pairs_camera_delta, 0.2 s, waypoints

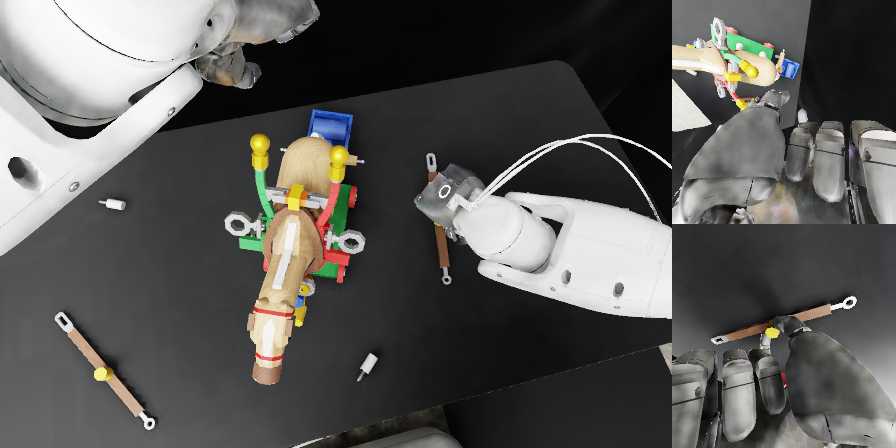R 183 -10 752, 27 17 95, 51 81 -29, 17, tips -38 -88 192, -36 -111 192, -18 -80 94, 2 -81 88, 23 -81 82. L -69 -167 422, -20 -5 98, 60 -80 8, 32, tips -41 80 195, -40 119 196, -17 77 97, 3 78 91, 24 78 85. Camera 727, 0 -34 -94

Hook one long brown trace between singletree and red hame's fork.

R: position x=+0 y=+0 z=-1 rotation rx=-0.1 ry=+0.0 rz=+0.0 grip=-17 little little_x=+0 little_y=+0 little_z=+0 | L: position x=+0 y=+0 z=+0 grip=+1 thumb thumb_x=+0 thumb_y=+0 thumb_z=+0 index index_x=+0 index_y=+0 index_z=+0 little little_x=+0 little_y=+0 little_z=+0
